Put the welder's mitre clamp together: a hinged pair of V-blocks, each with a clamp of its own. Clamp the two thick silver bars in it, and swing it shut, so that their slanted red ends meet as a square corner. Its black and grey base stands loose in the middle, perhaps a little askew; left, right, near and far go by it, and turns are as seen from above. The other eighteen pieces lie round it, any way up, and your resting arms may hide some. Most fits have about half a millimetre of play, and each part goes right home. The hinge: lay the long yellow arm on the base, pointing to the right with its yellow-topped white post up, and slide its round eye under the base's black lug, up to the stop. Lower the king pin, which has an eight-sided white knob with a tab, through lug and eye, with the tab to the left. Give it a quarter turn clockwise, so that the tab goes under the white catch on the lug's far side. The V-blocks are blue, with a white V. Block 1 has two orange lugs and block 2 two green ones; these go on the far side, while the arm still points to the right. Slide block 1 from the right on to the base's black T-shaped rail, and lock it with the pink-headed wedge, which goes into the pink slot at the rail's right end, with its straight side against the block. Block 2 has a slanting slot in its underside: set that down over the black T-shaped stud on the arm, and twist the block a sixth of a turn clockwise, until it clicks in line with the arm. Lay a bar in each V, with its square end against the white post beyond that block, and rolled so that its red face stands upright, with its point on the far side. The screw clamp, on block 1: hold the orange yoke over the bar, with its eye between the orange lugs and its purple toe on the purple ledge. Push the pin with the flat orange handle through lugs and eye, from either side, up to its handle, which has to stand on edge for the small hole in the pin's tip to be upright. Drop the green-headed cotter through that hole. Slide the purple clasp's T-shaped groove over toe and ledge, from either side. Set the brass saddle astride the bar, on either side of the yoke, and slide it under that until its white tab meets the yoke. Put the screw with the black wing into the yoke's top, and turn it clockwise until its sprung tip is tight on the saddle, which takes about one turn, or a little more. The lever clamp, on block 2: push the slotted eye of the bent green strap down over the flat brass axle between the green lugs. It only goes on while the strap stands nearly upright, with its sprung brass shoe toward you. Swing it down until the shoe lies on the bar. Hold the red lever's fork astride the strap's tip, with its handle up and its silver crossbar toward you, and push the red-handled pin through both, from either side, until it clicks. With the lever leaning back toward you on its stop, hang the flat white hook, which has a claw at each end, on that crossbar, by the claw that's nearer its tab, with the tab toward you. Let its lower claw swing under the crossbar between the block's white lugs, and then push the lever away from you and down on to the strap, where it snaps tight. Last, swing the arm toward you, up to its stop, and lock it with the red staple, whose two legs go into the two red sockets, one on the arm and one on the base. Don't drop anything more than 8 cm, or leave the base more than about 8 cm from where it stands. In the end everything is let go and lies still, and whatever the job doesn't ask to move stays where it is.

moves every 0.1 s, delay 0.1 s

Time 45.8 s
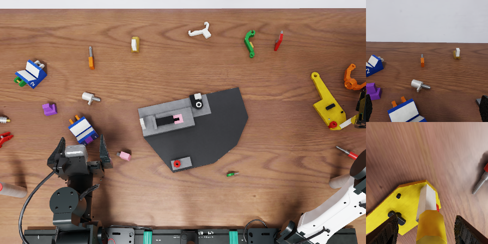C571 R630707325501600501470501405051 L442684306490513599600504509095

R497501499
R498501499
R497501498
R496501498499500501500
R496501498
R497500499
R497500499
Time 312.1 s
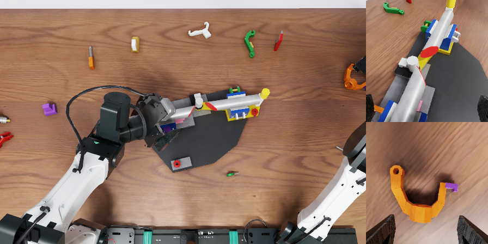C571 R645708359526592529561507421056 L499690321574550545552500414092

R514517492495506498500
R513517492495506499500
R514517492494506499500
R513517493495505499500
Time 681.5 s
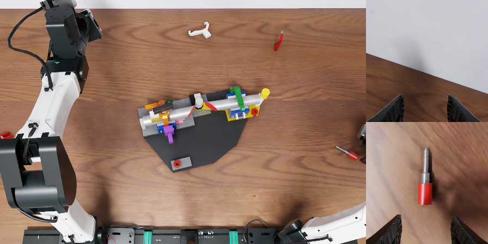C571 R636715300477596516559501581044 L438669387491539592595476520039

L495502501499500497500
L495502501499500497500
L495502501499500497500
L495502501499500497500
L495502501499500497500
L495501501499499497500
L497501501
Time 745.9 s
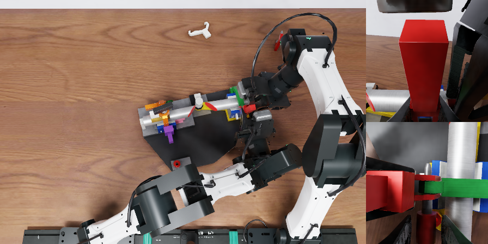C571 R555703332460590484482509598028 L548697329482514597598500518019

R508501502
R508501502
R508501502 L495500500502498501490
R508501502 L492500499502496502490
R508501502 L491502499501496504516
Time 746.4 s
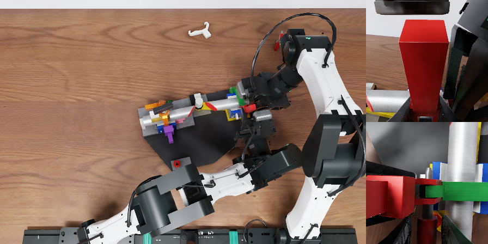C571 R555703332460590484482509598028 L548696329483513598598499518019

R508501502 L491501499501496504516
R507501502 L493500499502496503514
R506501502 L493499499502496502500
R506501502 L493499499502496502500
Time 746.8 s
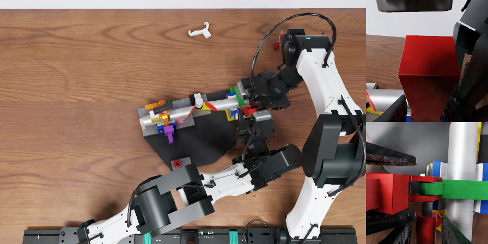C571 R555703332461591484482509598028 L548697329482513597598500518034

R505501502 L493500499502497502500
R508493503 L495499496501499502500
R510486504 L497500493501501502500
R513482509502500499500 L499499489500504503500
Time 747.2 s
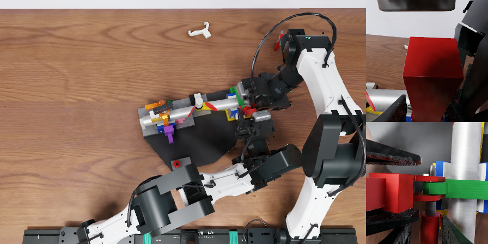C571 R555701331461590482482511598028 L547697329482513598598499518034

R515483512503500500500 L501496487500507503500
R516485512 L504492482499511503500
R516488511 L505486479500513503500
R516493517502500499500 L502480477499515503500
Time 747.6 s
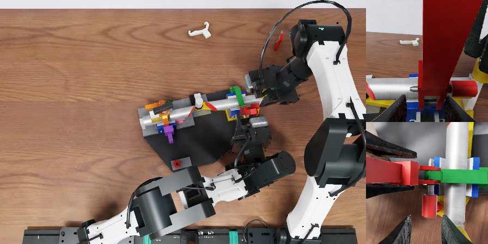C571 R559692333461591486484508598028 L548700325491514599600498509034

R517499522502502498500 L498479476497517504500
R518503525501503498500 L485479478492518504500
R519503525500504498500 L476478481489519503500
R515510534502509497500 L474479487488517502500
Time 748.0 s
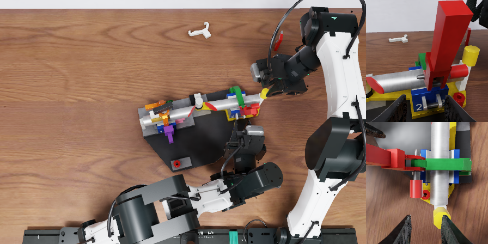C571 R562687339460591490486505599028 L543697318508522597599504491034

R511517542504513496500 L476483492487515502500
R507521539502515496500 L478490498489512504500
R503525540501517497500 L483495504491508508500
R501525539502517497500 L488497507493506511500
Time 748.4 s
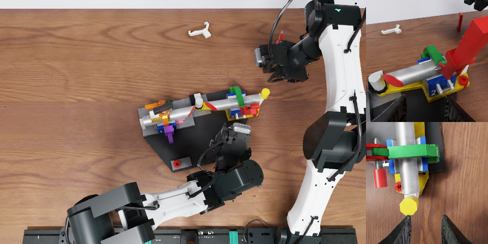C571 R564689351462592502499497600028 L537694316519536591597506477034

R500525537502517498500 L490497510495504512500
R499521524499512498500 L495488510498503507500
R498520520498511499500 L498480511500502504500
R498520520500509499500 L498478510501502504500
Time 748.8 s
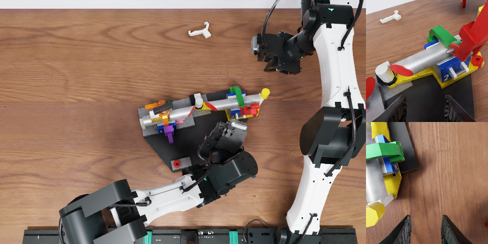C571 R564692360463592511513493599028 L533699317518546587594518472034

R498521521500509499500 L497477511501501504500
R498522516499508500500 L497477511501501503500
R499523513497507500500 L498477510502500502500
R499524511497506499500 L498477510502500501500
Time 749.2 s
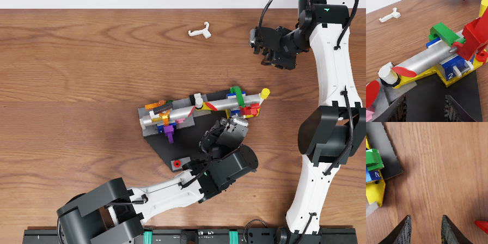C571 R563692365464591518520488597028 L533698318516549585592523469034

R499525510497505499500 L498478509502500501500
R499524511497504499500 L497478510502500501500
R499525509496504499500 L497478510502500501500
R500525508497504499500 L497478509503499500500
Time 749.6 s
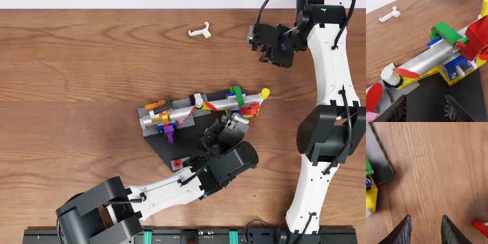C571 R562694367464591520524489596028 L532698319515552584591526467034

R501520508498503499500 L498477507504499499500
R501518504497502499500 L499478506504499499500
R501519501496501499500 L499478506504499498500
R501519501496500498500 L499478506504498498500
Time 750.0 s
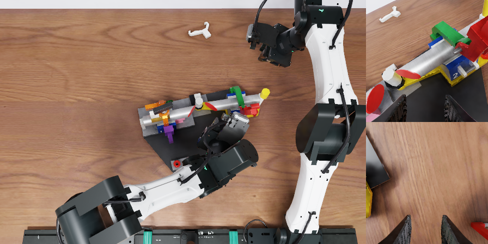C571 R562695369464591522526488596028 L532698320515552584590527467034

R501519501496500498500 L499478506504498498500
R502519501497500498500 L499478506504498498500
R502518502497500499500 L498479506504498498500
R502518502497500499500 L498479506504498498500
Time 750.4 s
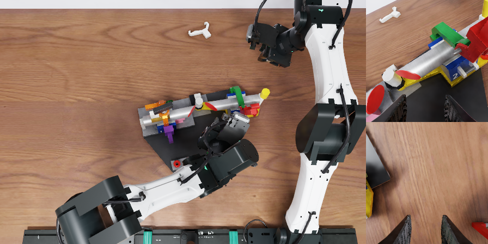C571 R561695369464591521526488596028 L532698320515552584590527467034

R502518502497500499500 L498479506504498498500
R502519502497500499500 L498479506504498498500
R502519502497500499500 L498479506504498498500
R502518502497500499500 L498479506504498498500
R502519502497500499500 L498481506503498498500
R502518502497500499500 L497488505503498499500
R502519502497500499500 L497495503
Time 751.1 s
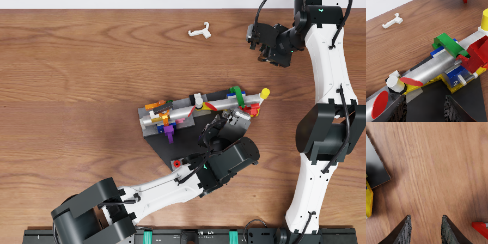C571 R561695369464591521526488596028 L532693321516549585591526468034

R502518502497500499500 L497499501
R502518502497500499500 L498500501
R502519502497500499500 L498500501
R502518502497500499500 L498500501
R502519502497500498500 L498500501
R502518502497500499500 L498500501
R502519502497500499500
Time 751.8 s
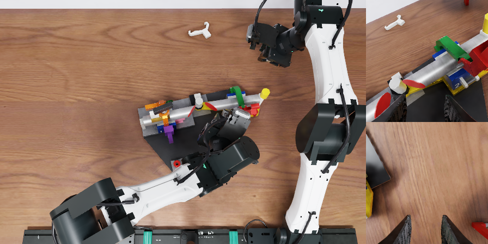C571 R561695369464591521526488596028 L532693321515549586591526469034

R502518502497500499500
R502519502497500499500
R502519502497500499500
R502518502497500499500
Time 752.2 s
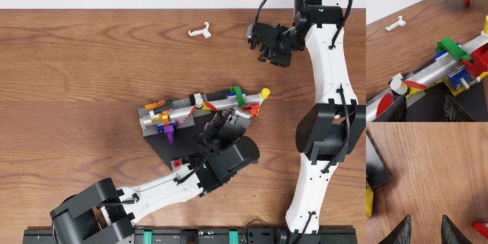C571 R561695369464591521526488596028 L532692321515548586591526469034

R496524515499506500506 L494497505497502507500
R490530528502512502505 L490492511494504512500
R489534527501513503500 L492488512494505512500
R486542522497516505500 L497475515494508510500
R485546524497518507500 L496470514493510513500
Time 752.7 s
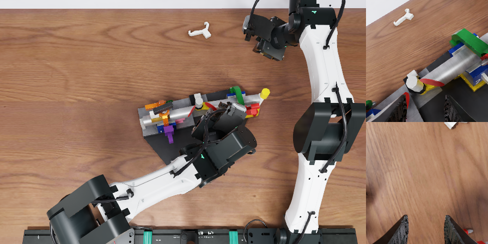C571 R558696379464586535536478591033 L526691325508556583586538466034

R488543519496516506500 L498473513494509510500
R487543514495515507507 L498469512495510509506
R486541516497515507507 L496467511494512510506
R485541517497515508500 L493464512494512510500
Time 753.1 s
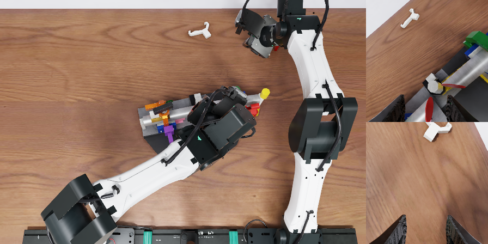C571 R552700388462580546550476583039 L522683330504563578577548458040

R484543514496515509500 L493458513496513509508
R484544512496515510500 L494457512496515509508
R484545511496515510500 L493458511496516510500
R490541505494511507500 L498471507497513507500
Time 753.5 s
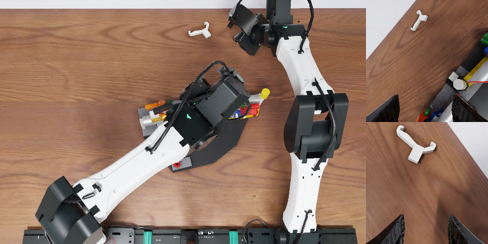C571 R546703393460574555561477576039 L517671335503566575568554450047

R488542505494512508500 L497473507497514508507
R485541510497513511500 L494473507496516511507
R486541508497512510500 L495474509497515509500
R484545504495512512500 L495480512496517512500
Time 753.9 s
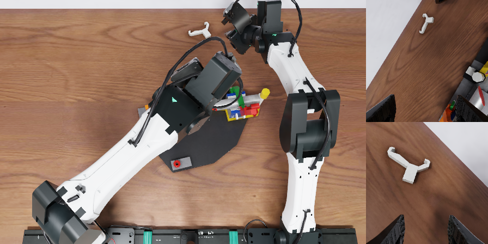C571 R540706398457565563571481568039 L512658339505567574555560442053

R484545506496513513500 L495490512493519516500
R485543505495513514500 L496500517492520518506
R487544502494512513500 L497510519491521519506
R491541501494510511500 L499523518489522520500
